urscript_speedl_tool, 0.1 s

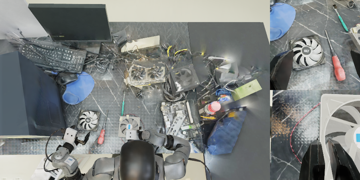R -12 1039 62, -60 80 1, 2 1 100, 10. L -256 889 85, 30 59 75, 93 -2 -36, 80. Camera 1081, 1 95 32, 100 -1 0

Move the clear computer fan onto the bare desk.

speedl(in_tool([-0.013, -0.020, 0.055, 0.04, -0.01, 0.04]), a=5) # right
rq_move(255) # right
speedl(in_tool([0.000, 0.000, 0.000, 0.00, 0.00, 0.00]), a=5) # left
rq_move(0) # left
